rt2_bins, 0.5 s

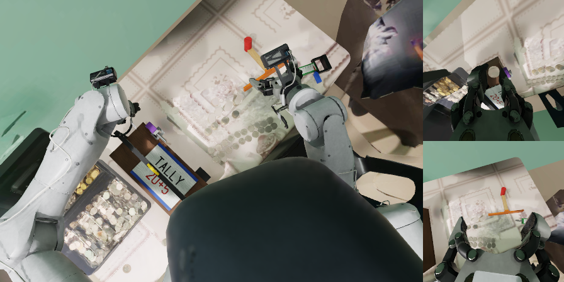R 457 -245 246, 81 11 -58, 16 -99 4, 121. L 487 188 181, 21 0 -98, 0 -100 0, 21. Camera 190 20 1054, 15 -5 -99, -32 -95 0

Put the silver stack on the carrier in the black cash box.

0 128 128 128 128 128 128 0 121 132 146 128 128 128 255
